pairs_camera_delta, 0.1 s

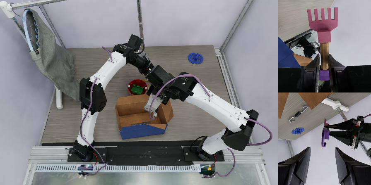R 105 -49 796, -14 -6 99, -85 -50 -15, 48. L 96 -95 894, 80 35 48, 56 -73 -40, 14. Camera 950, -2 -51 -86

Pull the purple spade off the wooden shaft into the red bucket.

R: position x=-5 y=-6 z=+17 rotation rx=+0.9 ry=-3.7 rz=-0.6 grip=-8 | L: position x=+2 y=+0 z=-2 rotation rx=-0.1 ry=+1.3 rz=+0.1 grip=-14
